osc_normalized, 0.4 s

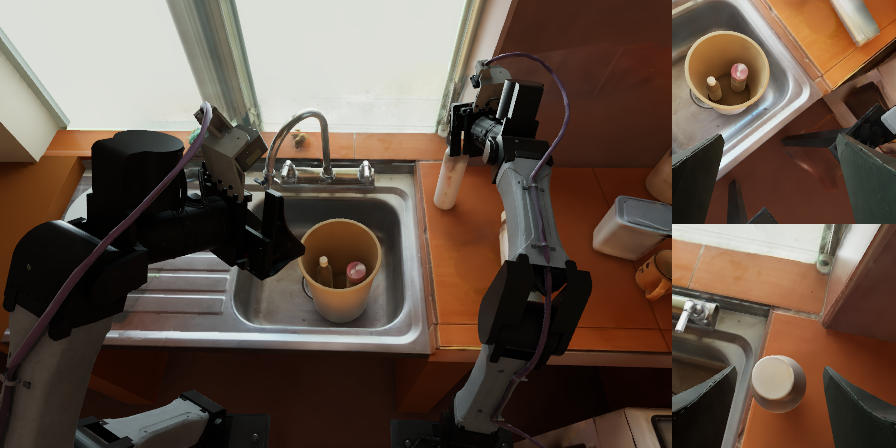R 545 -260 270, 87 18 -47, 21 -98 -1, 64. L 203 70 421, 58 -63 -51, -60 -76 25, 84. Camera -81 -29 872, 55 4 -83, 4 -100 -2

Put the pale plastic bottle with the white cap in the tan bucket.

[0.008, 0.002, -0.001, 0.000, -0.013, 0.003, 1.00, 0.000, 0.000, 0.000, 0.000, 0.000, 0.000, -0.93]
